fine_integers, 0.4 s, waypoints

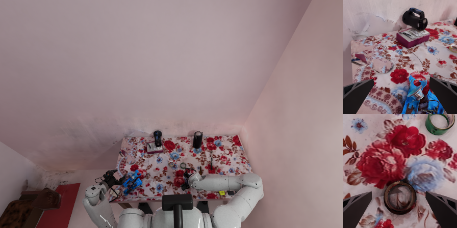R 315 -99 50, 28 19 -94, 57 -82 0, 76. L 361 399 182, 75 -35 -57, -41 -91 2, 90. Camera -86 17 1300, 68 0 -73, -2 -100 -1
31535,-9948,4965,-28590,-8988,-5030,7570,36139,39911,18153,25508,-5375,13364,8980

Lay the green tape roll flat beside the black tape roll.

46690,-8425,5108,-28857,-4012,-9438,7580,36139,39911,18153,25508,-5375,13364,8980
